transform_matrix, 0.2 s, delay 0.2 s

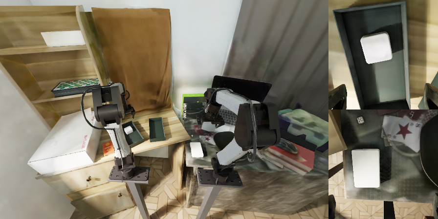R 235 -204 141, 18 1 -98, 4 -100 -1, 98. L 303 315 131, 10 1 -99, 51 -86 5, 78. Camera -323 7 652, 82 7 -57, 6 -100 -3
right matrix: 0.984 0.038 0.176 0.235 0.036 -0.999 0.014 -0.204 0.176 -0.007 -0.984 0.141; gripper: 0.098
left matrix: 0.856 0.507 0.100 0.303 0.509 -0.861 0.006 0.315 0.089 0.046 -0.995 0.131; gripper: 0.078

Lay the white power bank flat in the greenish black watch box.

right matrix: 0.996 0.015 0.090 0.223 0.015 -1.000 0.000 -0.182 0.090 0.001 -0.996 0.087
left matrix: 0.750 0.661 -0.004 0.310 0.661 -0.750 -0.009 0.332 -0.009 0.004 -1.000 0.083
